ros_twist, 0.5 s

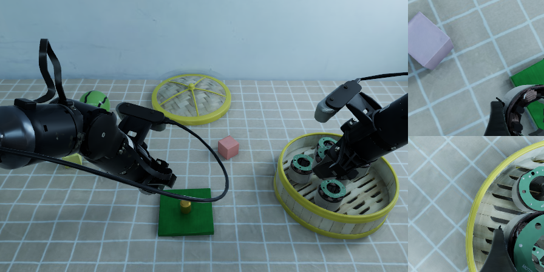R 382 -195 123, 32 35 -88, 73 -69 -1, 46. L 384 113 81, 41 -20 -89, -44 -90 1, 45. Camera 11 20 514, 75 -1 -67, -1 -100 1

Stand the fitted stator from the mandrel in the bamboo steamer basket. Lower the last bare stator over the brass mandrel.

right_twist: {linear: {x: 0.002, y: -0.095, z: 0.003}, angular: {x: 0.00, y: 0.01, z: 0.02}}
right_gripper: {position: 0.035}
left_twist: {linear: {x: -0.024, y: -0.062, z: -0.001}, angular: {x: 0.00, y: 0.00, z: -0.14}}
left_gripper: {position: 0.038}
